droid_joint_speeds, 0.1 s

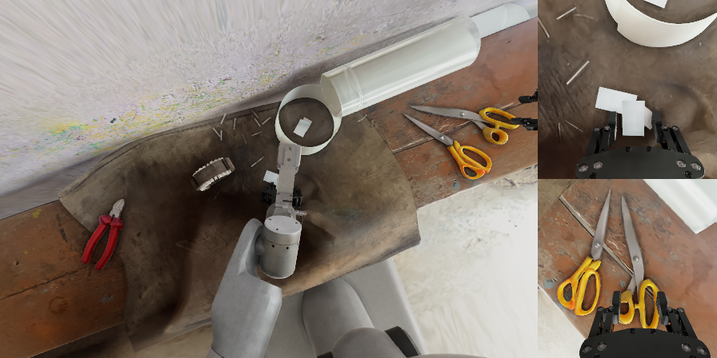R joints -13 62 -6 -65 16 0 56, 319 -505 124, 34 38 -86, 75 -67 0, 41. L joints -3 10 45 -81 -32 50 23, 338 17 24, 36 -19 -91, -45 -89 0, 40. Camera 318 56 767, 7 -3 -100, -34 -94 0

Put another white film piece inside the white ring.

[0.00, 0.00, 0.00, 0.00, 0.00, 0.00, 0.00, 0.40, -0.10, 0.06, 0.15, 0.11, -0.14, -0.12, 0.05, 0.42]
